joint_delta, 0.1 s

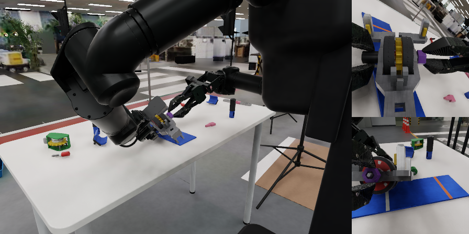R joints -16 -10 -2 -84 -106 77 -39, 432 -16 83, 26 81 -53, -12 -52 -85, 27. L joints -41 54 -82 -88 6 -15 -2, 453 79 27, 48 -76 -44, -78 -15 -60, 24. Camera -232 644 403, 65 -68 -34, -72 -70 0

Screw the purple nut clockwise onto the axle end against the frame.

R564569485493186230171473 L500500500501499500499476
